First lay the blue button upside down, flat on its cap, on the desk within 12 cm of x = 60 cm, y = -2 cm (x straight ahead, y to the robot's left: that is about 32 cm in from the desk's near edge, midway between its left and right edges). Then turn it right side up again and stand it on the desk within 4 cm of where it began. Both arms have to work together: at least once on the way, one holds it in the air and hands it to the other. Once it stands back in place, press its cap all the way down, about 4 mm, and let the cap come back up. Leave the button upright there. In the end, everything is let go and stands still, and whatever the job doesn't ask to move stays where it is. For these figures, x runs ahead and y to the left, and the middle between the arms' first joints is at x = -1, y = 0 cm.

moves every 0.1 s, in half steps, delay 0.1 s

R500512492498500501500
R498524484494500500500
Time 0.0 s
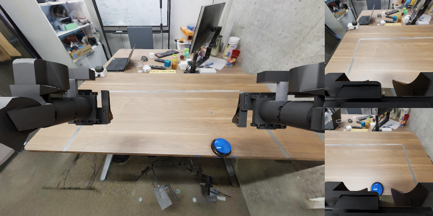C546 R572581313503568573600500496074 L444579317500567575600501498074

R496550468490498501500
R495578452482498501500
R496590447478498502500
R495598450478496502500
R493600450478496502500
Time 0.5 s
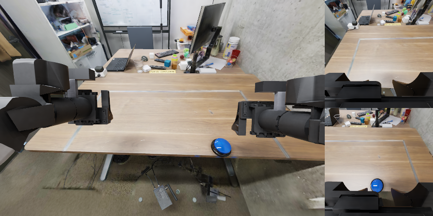C546 R571587308503571571600500496074 L444579317500567575600501498074

R490602449478496502500
R493596458480496501500
R493586467484496502500
R493576473486496502500
R493570473486496502500
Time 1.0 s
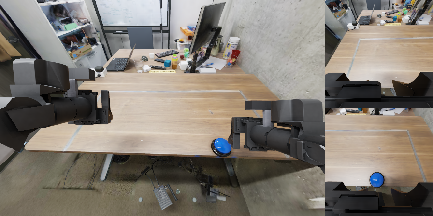C546 R571600303503575566600500496074 L444579317500567575600501498074

R493562475486496502500
R491558475486494502500
R492554477486496502500
R492556479486496502500
R493558481486496502500
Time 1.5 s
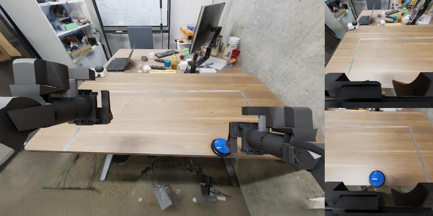C546 R571605302502576565600500496074 L444579317500567575600501498074

R493560481486496502500
R492560479484496502500
R494554477484496500500
R494548477486496502500
R494546477486496502500
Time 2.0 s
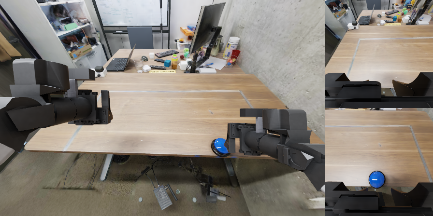C546 R571608302502576565600500496074 L444579317500567575600501498074

R494544477486496502500
R494544477486496502500
R494544477486496502500
R494544477485496500500
R494544477485496500500
R494544477485496500500
R494544477485496500500
R494542477485496500500
R495536481488496501500
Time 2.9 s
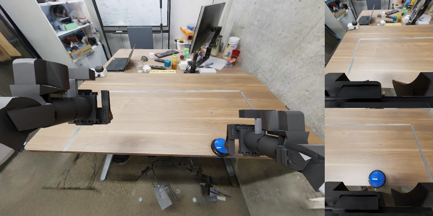C546 R571610301502577563600500497074 L444579317500567575600501498074

R497520488494496500500
R498512492
R498512492
R496512493
R496512493
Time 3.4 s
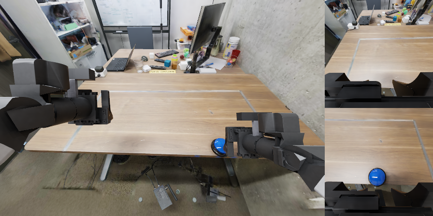C546 R570612300502579562600500498074 L444579317500567575600501498074

R496512493
R496512493
R496512493
R497510495
R498504499
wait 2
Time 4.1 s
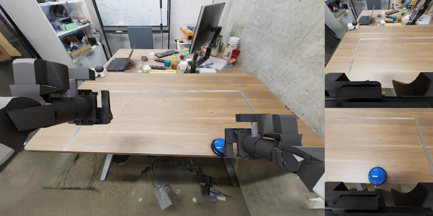C546 R570613299501580561600500498074 L444579317500567575600501498074

hold
R497514519
R495522535
R494522531
R495516528
R496506532
R498504532
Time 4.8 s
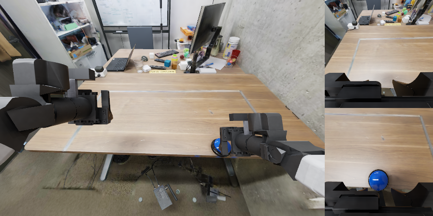C546 R569618304500581559600500500074 L444579317500567575600501498074

R498500532
R501492533504504501500
R501490533506504500500
R500484537509504502500
R498480540509504502500
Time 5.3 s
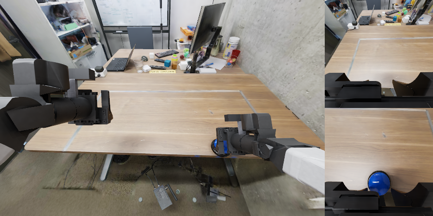C546 R568623306500582557600500501074 L444579317500567575600501498074

R498480538509506502500
R499478535509506502500
R500474531509506502500
R501472529508506500500
R501472529508506500500
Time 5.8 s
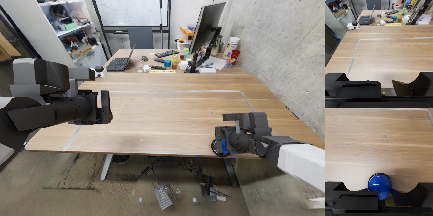C546 R568624308499582557600500501074 L444579317500567575600501498074

R503472526508506500500
R503474526509506502500
R502474524509504502500
R502474524509506502500
R504474524508506500500
R504474524508506500500
R504474524508506500500
R504474524508506500500
R504474524509506502500
R503478520506504500500
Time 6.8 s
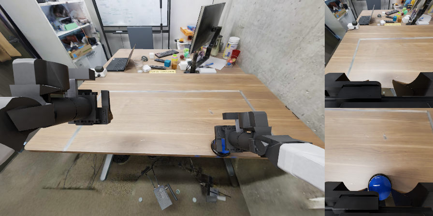C546 R568623309499582558600500501074 L444579317500567575600501498074

R503482518506504500500
R503482518506504500500
R503482518506504500500
R503482518506504500500
R503482518506504500500
R504484514504504501500
R504492507
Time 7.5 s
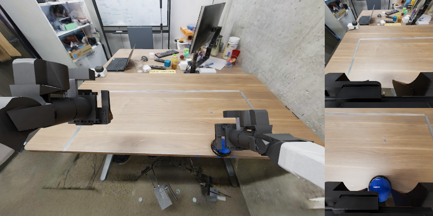C546 R568622311499580559600501500074 L444579317500567575600501498074

R503498503
R504500499
R504500499
R504500501
R504500499
R504500499
R504500499
R504500499
R504500499
R504500501
R506506498498500499500
R508514498496500499500
R507518496494500500500
R505522495491500498500
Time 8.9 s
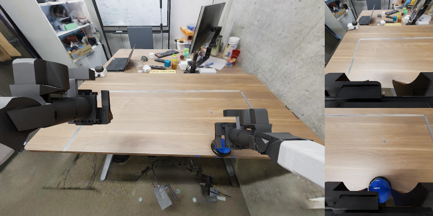C546 R568622311499580559600501499074 L444579317500567575600501498074

R505522495492500500500
R505522495492500500500
R502524491492498500500
R502524491492498500500
R502520491494498500500
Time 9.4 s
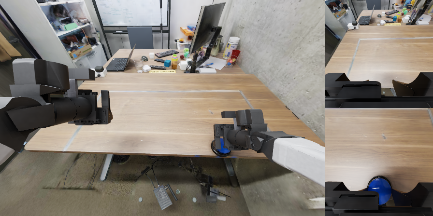C546 R568625311500583556600500499074 L444579317500567575600501498074

R502512493496498499500
R502504493498498501500
R500504494
R502504493
R502504493
R502504493
R502504493
R502504493
R502504493
R502504493
R500504494
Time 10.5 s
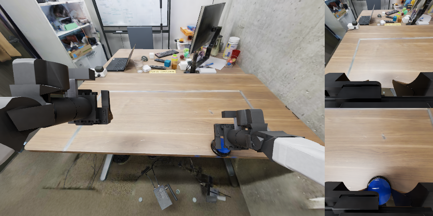C546 R568625311500583556600501498074 L444579317501567575600501498074

R500504494
R498504494
R498504494
R498504494
R498504494498500501484 L500500500500500500490
R498504494498500501484 L500500500500500500490
R500504494499500498488
R500504494499500498489
R500504494498500499489
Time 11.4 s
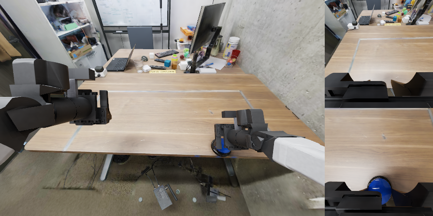C546 R568625311500583556600501499070 L444579317501566575600501498065

R500504494498500501489
R498504494
R500504494
R500504494
R499486496499500504490 L506502500502502499500
R499468496500502508490 L515504500504504499500
R492438502503502518490 L525510502508506498500
R485410521510504528490 L536520496509510495500
R479394539517504531490 L537532490505510497500
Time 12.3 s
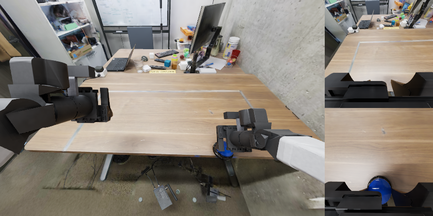C546 R569624307497587550600504498070 L446576319502561579600501497064

R468386552523506539490 L547544489505512495500
R460390550521506548490 L560548492511516493500
R453404548519508555490 L570550490512518493500
R447412549518508559490 L571554487512520493500
R443426549515506562490 L570554490512520493500
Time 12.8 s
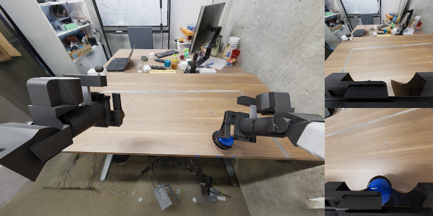C546 R566610313482581555597525495070 L456578320511550586599499488064

R441438551513506563490 L570556490512520493500
R441450551511506563490 L572558491511520493500
R440456547508506562490 L572558491511520495500
R441462543505506565490 L570558492511520495500
R440472539503504565490 L569564494512520497500
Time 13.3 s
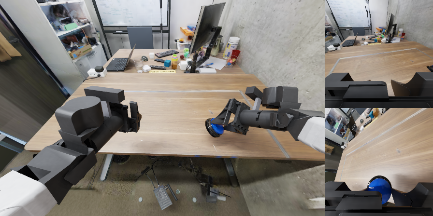C546 R557600323458563565581558496070 L473581322528530591596496471064

R440486531497504567490 L570574498508518498500
R437500519491502567490 L570584500506518500500
R434504518485502568490 L573586501504520501500
R434504518485502568490 L571584504507518502500
R429502519485500566490 L573582509507518502500
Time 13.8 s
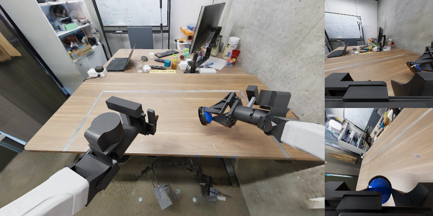C546 R549596335443537573557582502070 L489584326542509590591496458064

R422504517481498567490 L574582513505518505500
R438508506477498552490 L547576504498512509500
R437510511477498552490 L537566507496510509500
R430504525485500552490 L538542517502510506500
R439508519483500544490 L533536514500508506500
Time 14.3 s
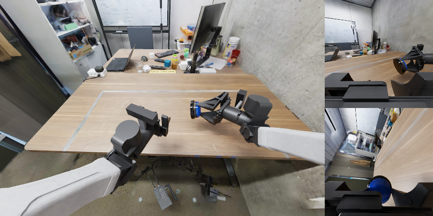C546 R538594341434515574529596506070 L501592330549501587587498451064

R440516516475500538490 L527528509498506507500
R450508524482504532490 L518512506501506504500
R450500530489506528490 L517510508501504504500
R454498531492504523490 L514516507499504504500
R463488533495506520490 L512518505499504504500
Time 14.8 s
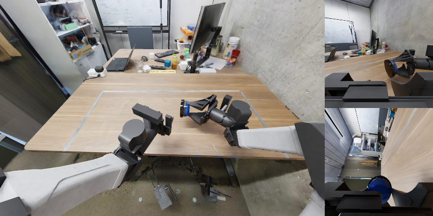C546 R528597344431508572511599500070 L504594332551501586586498449064

R475478530498506517490 L511518503499504504500
R476476527500504515490 L511516501499504504500
R478480525501504512490 L509514502499504504500
R475482523503502510490 L508514500499504504500
R475484521500502508490 L508516500499502504500
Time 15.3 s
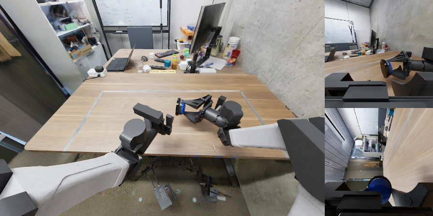C546 R523597347432505573504600498070 L505594332551501586586498449064

R475482521502502508490 L508516500498502507500
R477480521502502508490 L508516500498502507500
R482484517502502508490 L506516500497502505500
R487484514502502508490 L506518498497502505500
R489484513502502508490 L506520498497502505500
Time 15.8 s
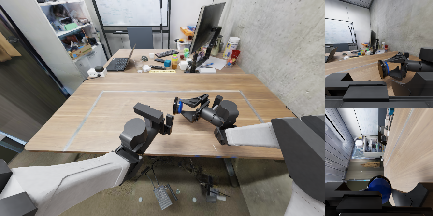C546 R520597349432504573503600497070 L505594332552500586586499448064

R489484513502502506490 L506520498497502505500
R489484511502500506490 L506520498497502505500
R489484511502500506490 L506520498497502505500
R489486511502500506490 L506520498497502505500
R489486511502500506490 L504516499
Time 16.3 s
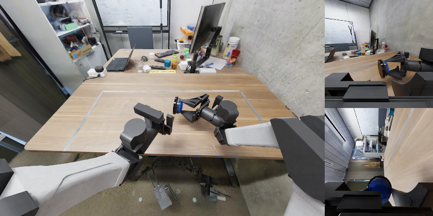C546 R520597349432504573503600497070 L505594332552501586586499448064

R489486511502500506490 L504510499
R489484511502500506490 L502506499
R489484511502500506490 L502504499
R492486508 L502504499
R493488506
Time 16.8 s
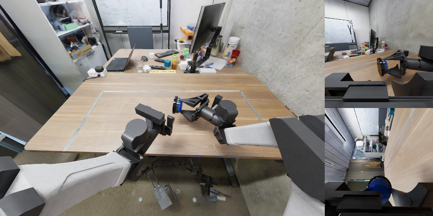C546 R520597349432503573502600497069 L505596332552502585585500448064

R493490506
R493490506
R493490506
R493490506
R493490506
R493490506
R497494505
R499498502
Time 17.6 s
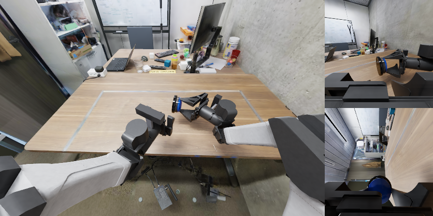C546 R519596350432502573501600498069 L506596332552502585585500448064

hold
hold
L518498520
L533496537
L530496535
L523498531
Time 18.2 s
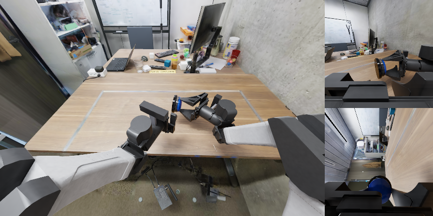C546 R519596350432502574500600498069 L509595335553502585585500447064

L517498531
L517500531
L513502525
L510502520
L507502519
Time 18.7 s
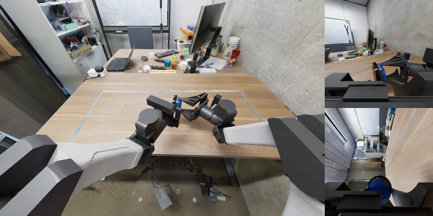C546 R519596350432502573500600498069 L514595342554502584584500446064

L505502517
L503504518
L503504518
L502506516
L499504511
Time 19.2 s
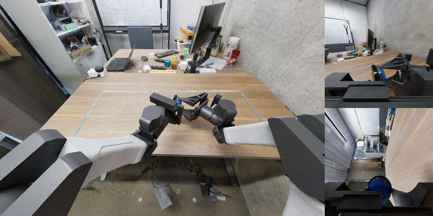C546 R519596350432502573500600498069 L516595345554502584584500446064

L495504505
L495504503
L495504503
L495504503
L495504503
L495504503
L497502503
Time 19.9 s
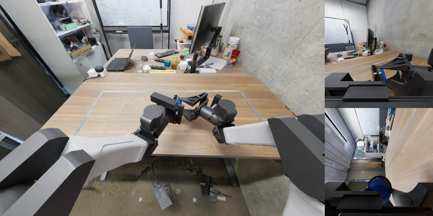C546 R519596350432502573500600498069 L517595345554502584584500446064

L497502503
hold
hold
R500500500500500500508 L499502502500498500460
L499502502500498500460
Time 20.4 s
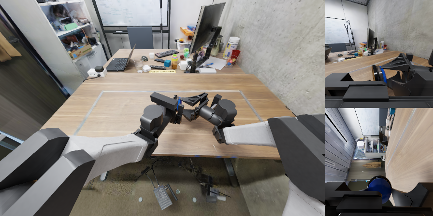C546 R519596350432502573500600498070 L516595345553502585585500447057

L498502501500498500460
L500500500500500500465
L500500500500500500465
L500500500500500500465
hold
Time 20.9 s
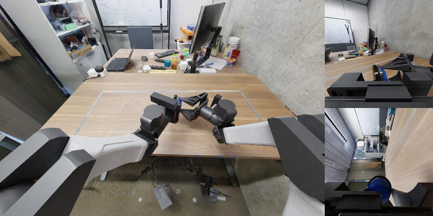C546 R519596350432502574500600498071 L516595346553502585585500447036

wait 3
R500500500500500500514
hold
hold
L501500498500502500469
L503500497500502500469
L501500498500502500469
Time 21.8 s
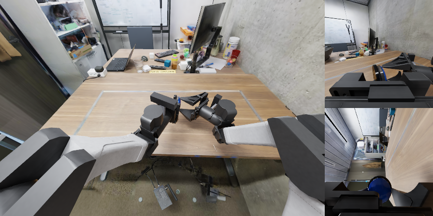C546 R519595350433502574500600498074 L516595346552502586586500448032

R504500493
R511500487
R524500473 L500504500502502506490
R539502459 L500508500504504514490
R551506437495500497500 L497516503507506527490
R565502425492502494500 L496516507514508536490
R566502420489502490500 L495510512520510542490
R562508421486504485500 L494506516523510548490
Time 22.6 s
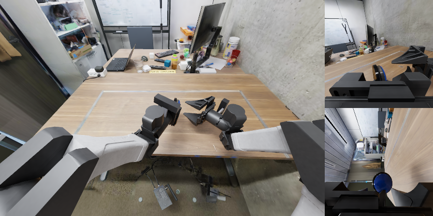C546 R525596345434503575500600496074 L515600346553509585584510447032

R546518434482504480500 L492504517524510550490
R533524446482504478500 L490502517524510551490
R519524462485504475500 L493502519524512551490
R515526471485508475500 L493502519526512551490
R515530486484510473500 L495504520526512551490
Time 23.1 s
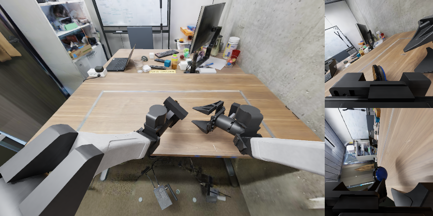C546 R533599335437523575509597477074 L513606348554520582570543443032

R514528496486512473500 L494506518526512551490
R504524514493510475500 L494508518524512551490
R495514526498508478500 L497508519524512551490
R495510526502506483500 L497506521524512551490
R497520521501506487500 L497506521526512551490
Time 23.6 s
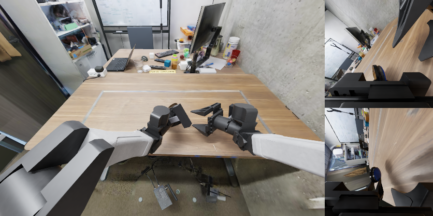C546 R533604336445538574519592466074 L512612350553530580547568444032

R503530510497504490500 L494508522526510551490
R505526503496502493500 L492512525527508553490
R504516501498502492500 L493516527525508553490
R504512499500500494500 L493516529525508553490
R503514497498500494500 L494518531524510551490
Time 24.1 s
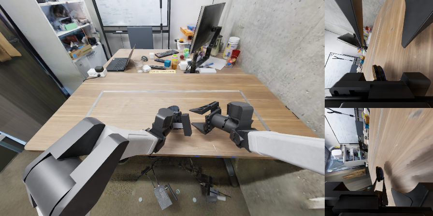C546 R533606338447540575520592465074 L512618353549537579520583449032

R503514495 L496520532524510551490
R503514495 L499522533523508546490
R503514495 L501522533520508542490
R503514495 L501514529517506531490
R503514495 L502516522513504524490
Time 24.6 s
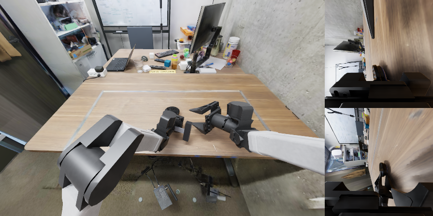C546 R533606338448540575521592466074 L512626359544542580488590459032

R503512495 L497522511504502515490
R503510497 L492530502499500511490
R501508498 L491530498498498507490
R501506498 L491536496495498505490
R501506498 L488542495493498506490
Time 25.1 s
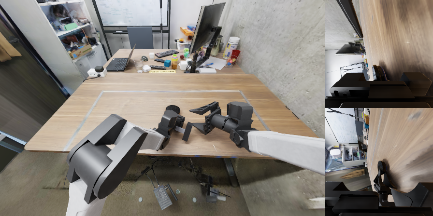C546 R533607338448541575522591466074 L513626361543541581481591464032

R501506498 L490548492491498506490
R501506498 L490542492493498504490
R501506498 L489534490493498504490
R501506498 L489534490493498504490
R501506498 L489534490493498504490
R501506498 L487534491493498504490
R501506498 L489534490493498504490
R501506498 L489534490493498504490
R501506498 L489534490493498504490
R501504498 L487534491493498504490
R501504498 L489534490493498504490
R501504498 L489532490493498504490
R501504498 L489532490493498504490
R501504498 L489532490493498504490
R501504498 L489532490493498504490
R501504498 L489532490493498504490
R501504498 L489532490493498504490
R501504498 L489532490493498504490
R501504498 L489530490493498504490
R501504498 L490530492492498502490
R501504498 L490530492492498502490
R501504498 L490530492492498502490
R501504498 L491530490492498502490
R501504498 L491530490492498502490
R501504498 L492528492494498502490
L490528492492498502490
L491528490492498502490
